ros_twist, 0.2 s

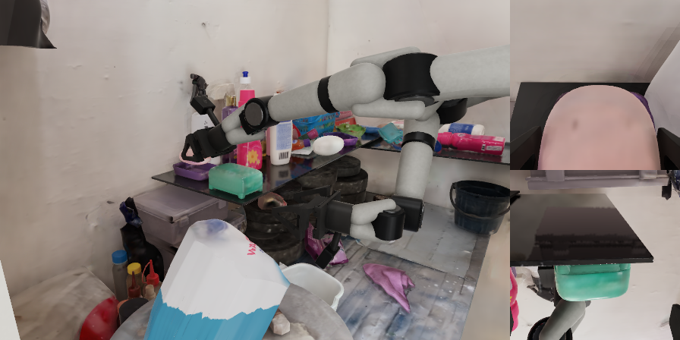R 422 267 283, 100 9 0, -9 100 0, 89. L 710 250 340, 87 0 -50, 0 -100 -1, 64. Camera 62 841 574, 58 -75 -31, -79 -61 0

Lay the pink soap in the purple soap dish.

right_twist: {linear: {x: 0.000, y: 0.000, z: 0.000}, angular: {x: 0.00, y: 0.00, z: 0.00}}
right_gripper: {position: 0.090}
left_twist: {linear: {x: -0.001, y: 0.001, z: -0.025}, angular: {x: 0.00, y: 0.00, z: 0.00}}
left_gripper: {position: 0.059}
